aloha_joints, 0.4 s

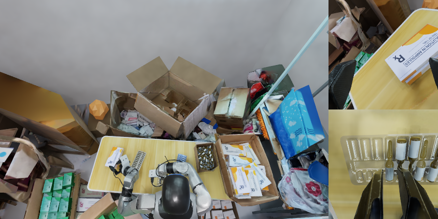R joints -93 10 99 29 87 63 3, 186 72 24, -2 1 -100, 100 -1 -2, 14. L joints 2 42 15 -31 -56 59 72, 235 382 144, 46 81 -36, 66 -58 -48, 81. Camera -87 45 1249, 57 3 -82, 5 -100 0
[0.033, 0.730, 0.270, -0.548, -0.978, 1.027, 1.251, 0.99, -1.626, 0.168, 1.728, 0.510, 1.526, 1.095, 0.057, 0.17]

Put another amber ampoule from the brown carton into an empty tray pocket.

[0.033, 0.730, 0.270, -0.548, -0.978, 1.027, 1.251, 1.00, -1.765, 0.052, 1.656, 0.439, 1.553, 1.197, 0.175, 0.16]
